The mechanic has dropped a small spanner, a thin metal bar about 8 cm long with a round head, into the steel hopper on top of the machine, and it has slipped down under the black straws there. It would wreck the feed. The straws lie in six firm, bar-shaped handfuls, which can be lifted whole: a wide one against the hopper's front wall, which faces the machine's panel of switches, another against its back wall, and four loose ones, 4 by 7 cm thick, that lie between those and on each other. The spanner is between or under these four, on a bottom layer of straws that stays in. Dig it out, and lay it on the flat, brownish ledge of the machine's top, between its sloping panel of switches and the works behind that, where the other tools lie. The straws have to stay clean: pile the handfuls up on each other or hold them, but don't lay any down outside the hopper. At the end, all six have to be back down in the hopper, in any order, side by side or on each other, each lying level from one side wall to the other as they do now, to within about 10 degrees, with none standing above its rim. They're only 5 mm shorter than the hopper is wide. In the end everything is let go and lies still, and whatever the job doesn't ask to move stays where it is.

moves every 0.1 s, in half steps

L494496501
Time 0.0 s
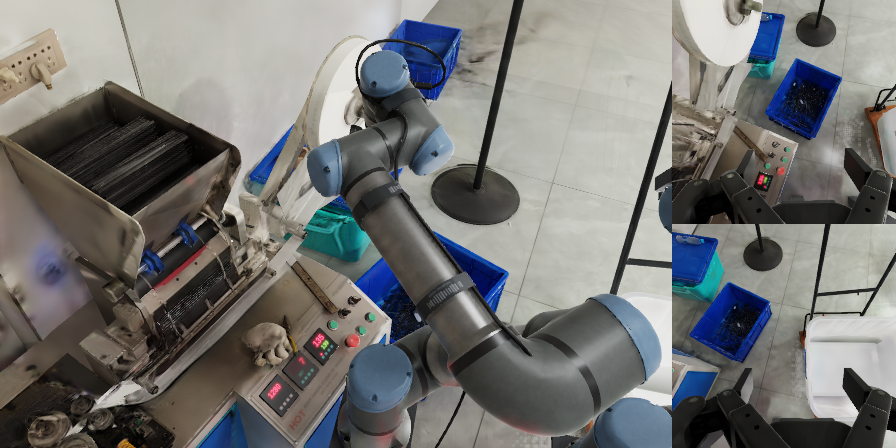C544 R664675441511588547598500478087 L528677475511588546598499479088

L473486505499502506500
L442472509499504512500
L412458513496506518500
L386446510493506521500
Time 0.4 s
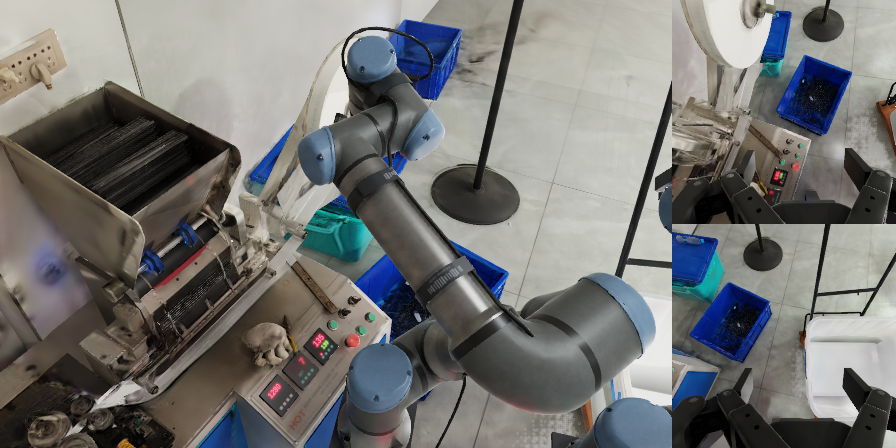C544 R664675441511588547598500478087 L517671476505589545597507476088

L362438505491508525500
L343432494489510527500
L331430485487512527500
L324428470485514526500
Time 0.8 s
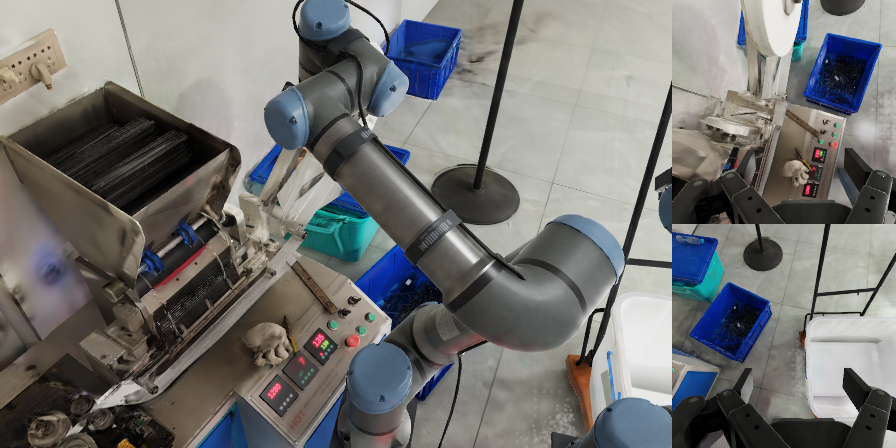C544 R664675441511588547598500478087 L488659475492592538593521469088

L322428455481514524500
L326430442479514522500
L333436431477514519500
L348444423478514517500
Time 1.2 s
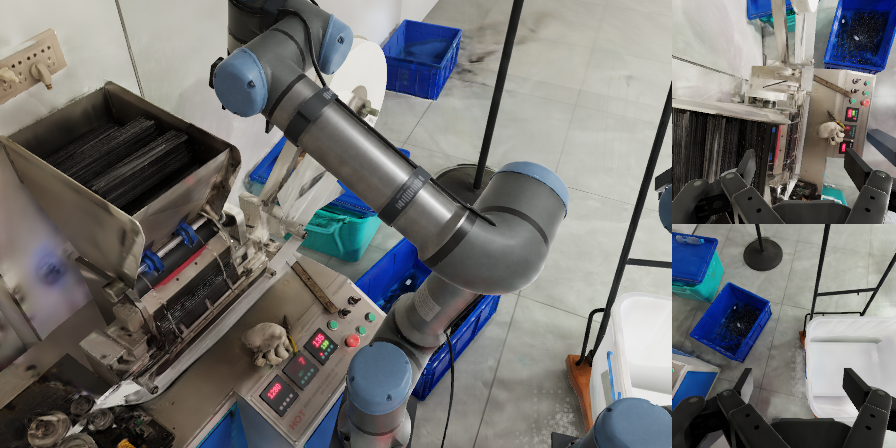C544 R664675441511588547598500478087 L456646464482595527586528457088

L365450419478514513500
L385458421481512510500
L408466430485510506500
L432476445489508505500
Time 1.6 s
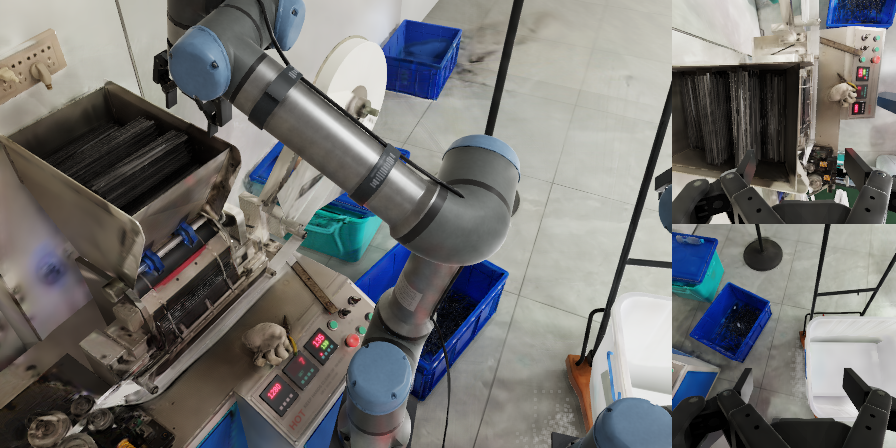C544 R664675441511588547598500478087 L436639450478596518580528448088

L460484467494504503500
L482494486
L497498496
hold
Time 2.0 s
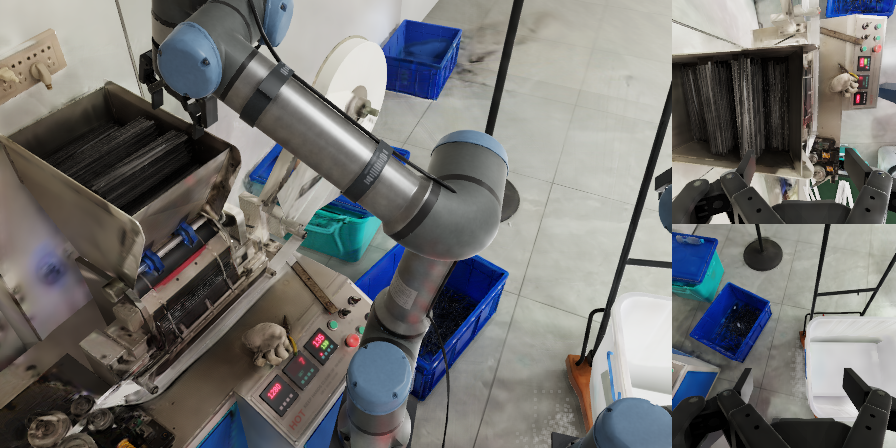C544 R664675441511588547598500478087 L433637447477596516580528446088

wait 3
L483508508499500496500
L441534533493500489500
L391572567487500478500
L361610595481500471500
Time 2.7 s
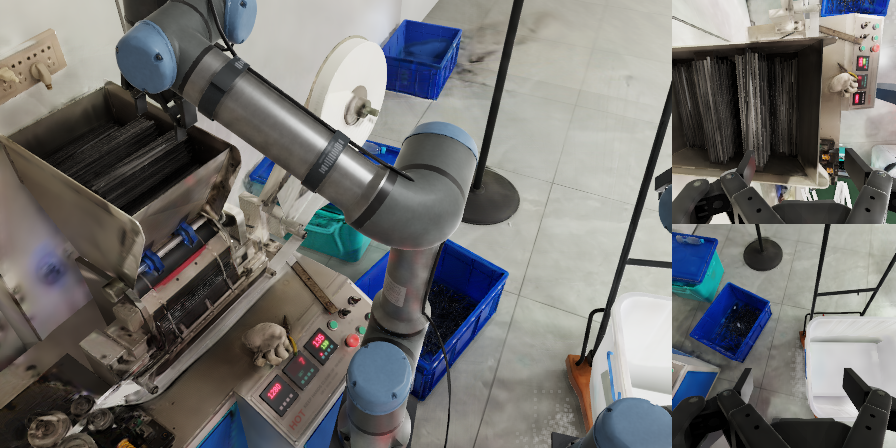C544 R664675441511588547598500478087 L420646455486598511582518445088

L360634605479500471500
L385634598481500475500
L425602569486500484500
L465550534495500491500
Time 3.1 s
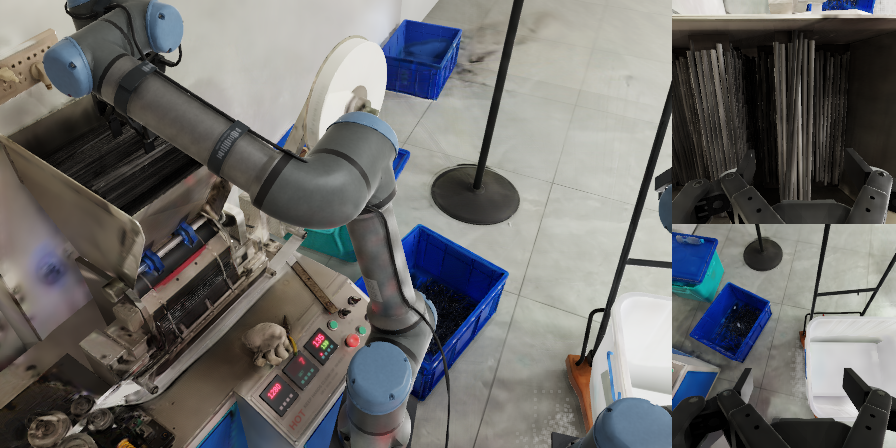C544 R664675441511588547598500478087 L401667470500600500583500444088

L491514509
hold
hold
hold
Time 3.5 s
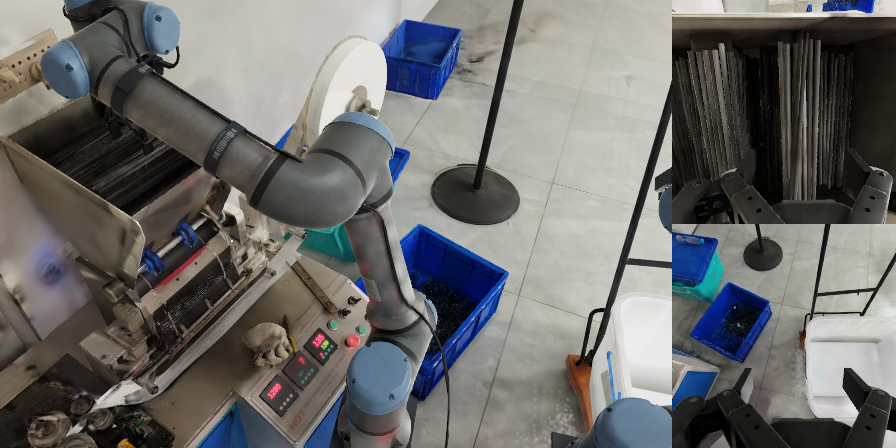C544 R664675441511588547598500478087 L401667471500600500583500444088

L500510500498500500487
L500518500498500500487
L502524498500500500488
L502520498
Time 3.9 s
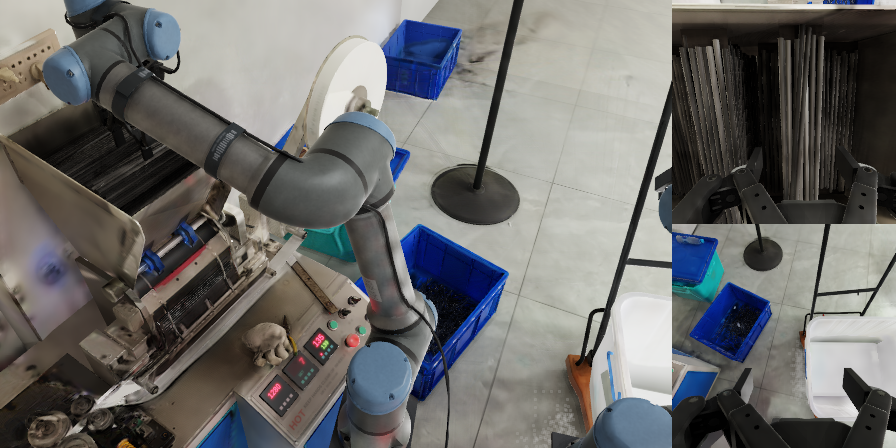C544 R664675441511588547598500478087 L401671471501600500583499444075

L504516499
L502514500
L502510500
L502508500500500500487
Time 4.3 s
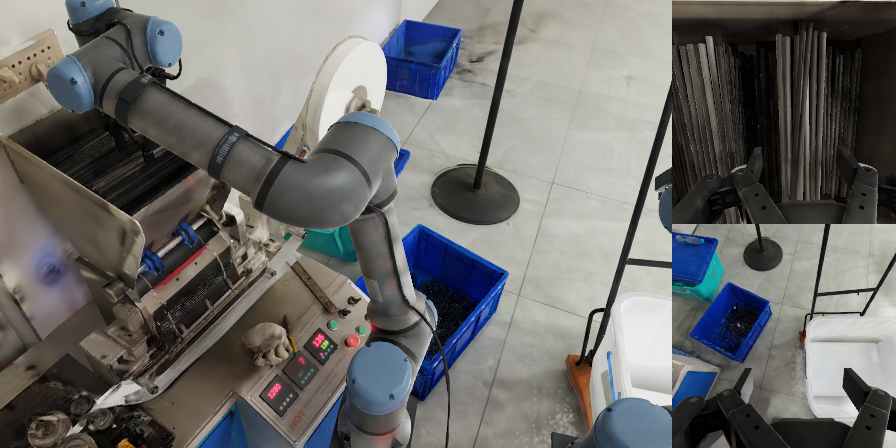C544 R664675441511588547598500478087 L401673471500600500583500444075

L502508498500500500487
L502510498500500502488
L502508498
L502508500
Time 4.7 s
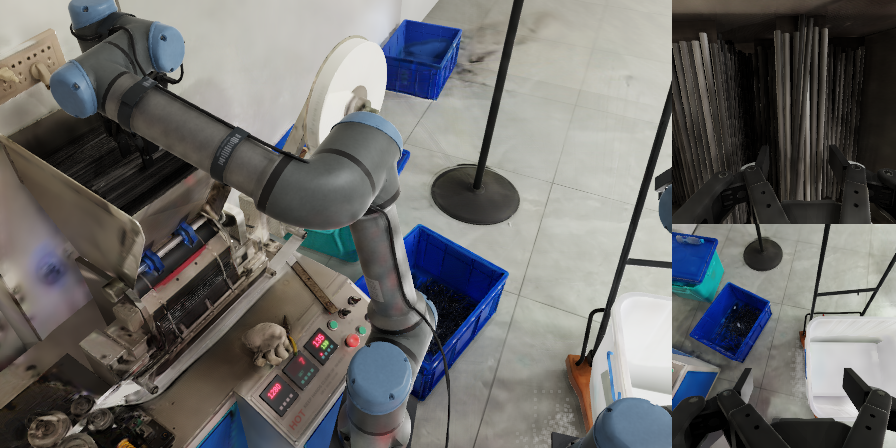C544 R664675441511588547598500478087 L401675470500600500583500444062

L502506500
L502506500
L502504498
L502504498
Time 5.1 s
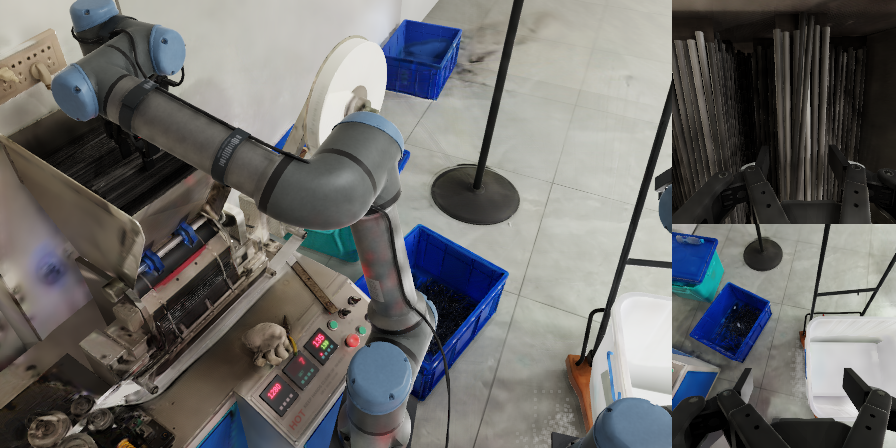C544 R664675441511588547598500478087 L401676470500600500583500444062

L502504500
L502504500
L502504500
L502504498
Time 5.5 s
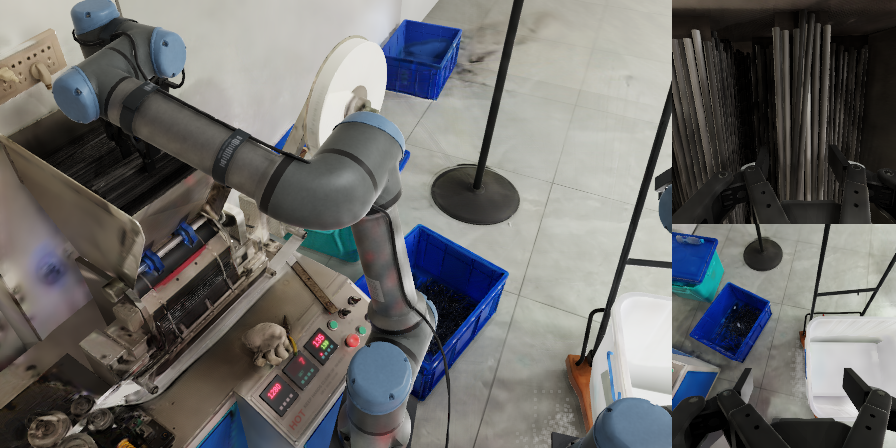C544 R664675441511588547598500478087 L401678470500600500583500444062

L502504500
L502504500
L502504500
L502504498
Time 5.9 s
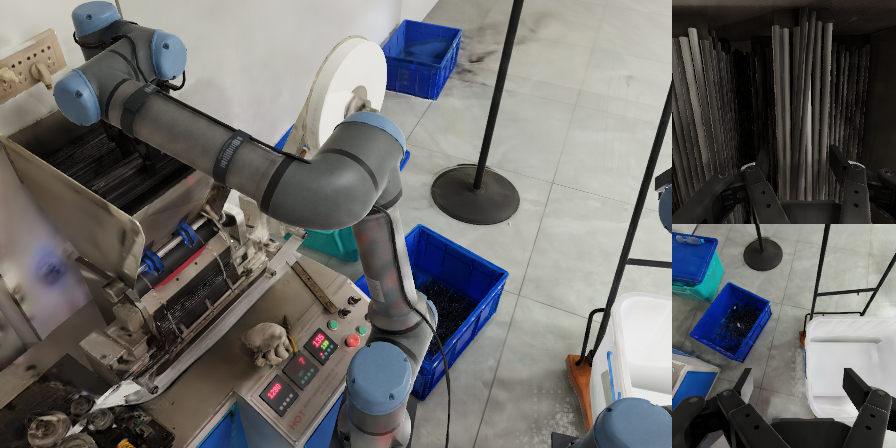C544 R664675441511588547598500478087 L401679470500600500583500444062

L502504498
hold
hold
hold
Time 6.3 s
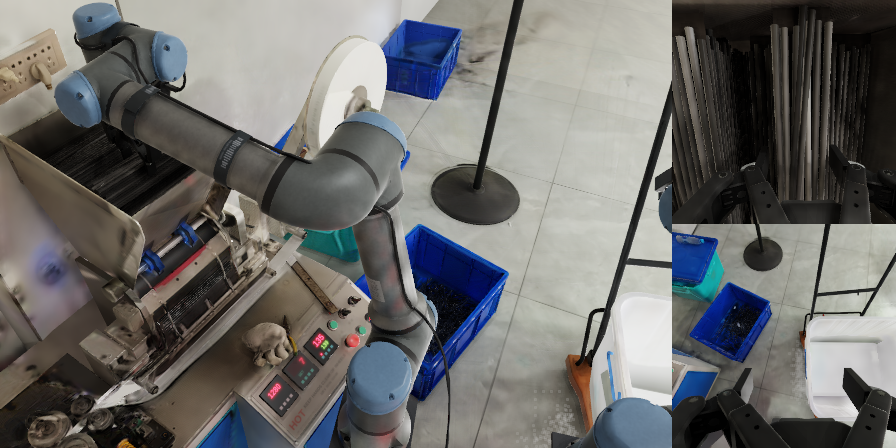C544 R664675441511588547598500478087 L401679470500600500583500444062

L500498500500502500460
L500498500500502500460
L500500500500500500460
L500500500500500500460
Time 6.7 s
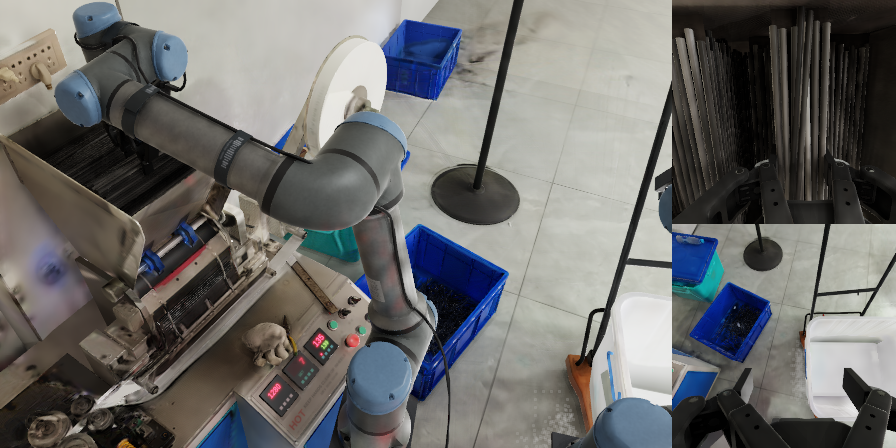C544 R664675441511588547598500478087 L401679470500600500583500444042

L500500500500500500460
L500500500500500500460
L500500500500500500460
hold
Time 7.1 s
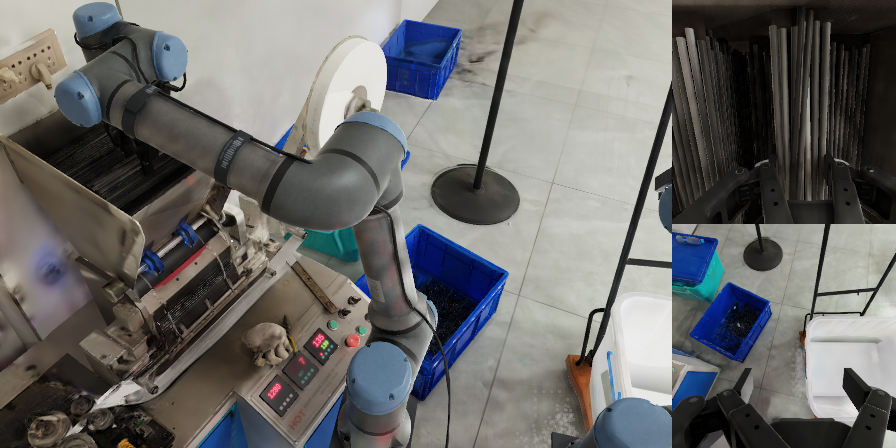C544 R664675441511588547598500478087 L401679470500600500583500444042

hold
hold
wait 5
L504488499
L507476495500498498490
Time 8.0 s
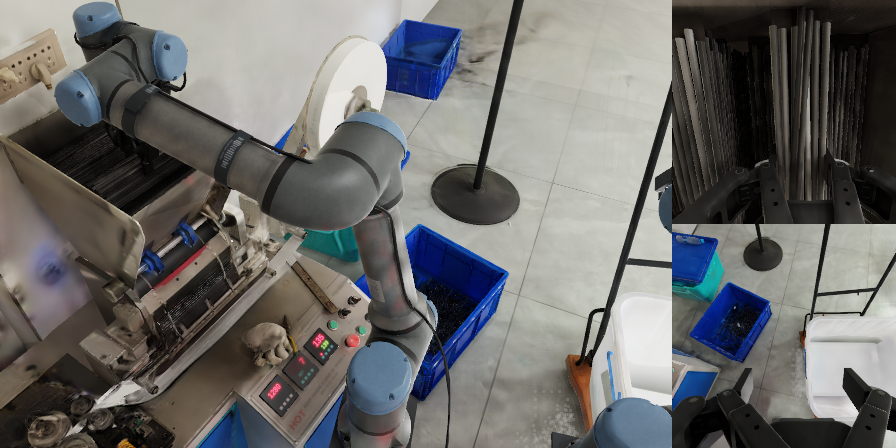C544 R664675441511588547598500478087 L402678470500600500582500443042

L531458480
L551450464
L551470466
L533492478
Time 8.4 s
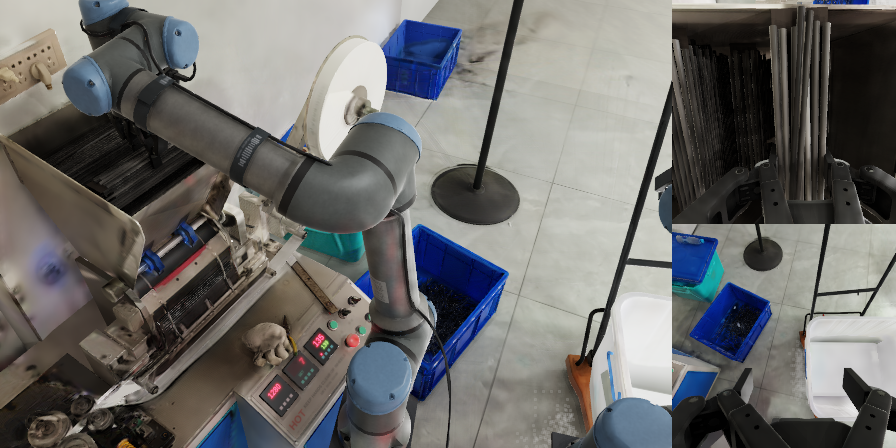C544 R664675441511588547598500478087 L409671465501600500583499444042

L517508490
L515506490
L513506492
L511504493
